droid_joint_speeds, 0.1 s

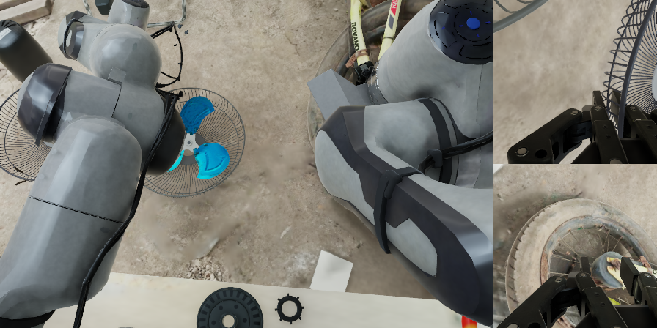R joints 16 -29 -17 -164 -13 152 71, 412 -197 386, 28 4 -96, 84 46 27, 36. L joints -13 80 34 -68 -7 123 -26, 620 432 32, -33 44 -83, -41 73 55, 14. Camera 65 -61 989, 39 9 -92, 7 -100 -6

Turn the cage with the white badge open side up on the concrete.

[0.00, 0.00, 0.00, 0.00, 0.00, 0.00, 0.00, 0.59, 0.05, -0.06, -0.07, -0.08, -0.05, 0.15, 0.09, 0.97]
